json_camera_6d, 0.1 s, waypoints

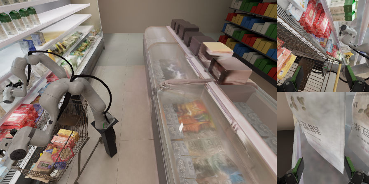R -1473 -127 1629, -35 -68 65, -94 29 -20, 87. L -876 321 996, -66 -6 75, -30 -90 -33, 88. Camera 1426, 0 -78 -62
{"right": {"position": [-1.473, -0.127, 1.629], "rotation": [0.052, 0.678, 0.733, -0.937, 0.287, -0.199], "gripper": 0.087}, "left": {"position": [-0.876, 0.321, 0.996], "rotation": [-0.693, 0.439, -0.571, -0.296, -0.896, -0.330], "gripper": 0.088}}

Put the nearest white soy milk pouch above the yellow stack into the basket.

{"right": {"position": [-1.486, -0.137, 1.638], "rotation": [0.060, 0.669, 0.741, -0.950, 0.266, -0.163], "gripper": 0.087}, "left": {"position": [-0.876, 0.321, 0.995], "rotation": [-0.691, 0.444, -0.571, -0.302, -0.894, -0.330], "gripper": 0.088}}
